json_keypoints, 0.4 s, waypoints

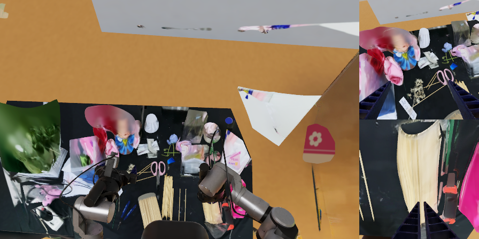R 337 -176 63, -2 -3 -100, 12 -99 3, 9. L 437 213 248, 81 -14 -58, -19 -98 -2, 103. Camera 47 -34 1371, 48 1 -88, 4 -100 1
{"right": {"points": [340.2, -172.1, 183.1, 335.6, -161.5, 62.7, 339.1, -190.5, 63.6]}, "left": {"points": [340.4, 230.2, 317.3, 425.7, 152.8, 247.0, 448.6, 274.0, 249.6]}}

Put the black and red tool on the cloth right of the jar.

{"right": {"points": [334.6, -216.0, 186.5, 318.9, -217.2, 64.3, 326.0, -271.2, 76.7]}}
